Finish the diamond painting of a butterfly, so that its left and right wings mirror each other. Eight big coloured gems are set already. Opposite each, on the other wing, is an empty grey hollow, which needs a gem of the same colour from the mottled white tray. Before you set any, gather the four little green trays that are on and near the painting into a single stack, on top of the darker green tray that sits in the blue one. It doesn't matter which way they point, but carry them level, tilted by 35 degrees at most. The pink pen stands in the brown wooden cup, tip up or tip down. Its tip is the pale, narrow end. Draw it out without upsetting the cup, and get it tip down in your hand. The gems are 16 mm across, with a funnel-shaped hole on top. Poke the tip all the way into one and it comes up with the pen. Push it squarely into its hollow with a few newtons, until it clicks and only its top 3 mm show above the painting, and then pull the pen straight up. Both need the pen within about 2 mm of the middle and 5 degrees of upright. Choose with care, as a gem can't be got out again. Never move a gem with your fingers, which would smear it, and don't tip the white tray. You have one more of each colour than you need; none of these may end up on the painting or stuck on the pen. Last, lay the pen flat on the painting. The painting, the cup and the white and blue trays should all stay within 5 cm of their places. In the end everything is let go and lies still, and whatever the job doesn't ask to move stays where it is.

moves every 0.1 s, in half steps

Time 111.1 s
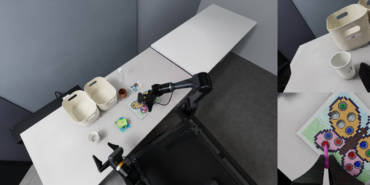C560 R522720351479598501504499600006 L455695274420517557557549566100

R509524501
R506518500
R506518500
R506518500
R506518500
R506518500
R500500500
R496480500
R496468500
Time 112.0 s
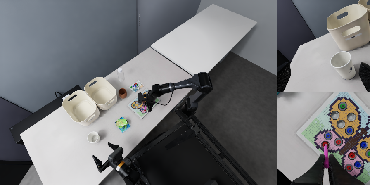C560 R522719351479598501504499600006 L455695274420517557557549566100

R496458501
R492462529500506496495
R489466558501512497495
R488474561499512498495
R486488568499514496495
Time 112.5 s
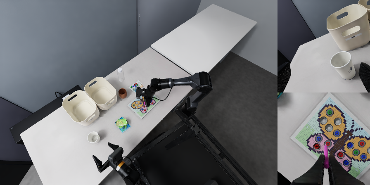C560 R519712359479598503509499600006 L455695274420517557557549566100

R484498573499518496495
R484502582499522496495
R487502564499518496495
R486500566497518497495
R484500573497520497495
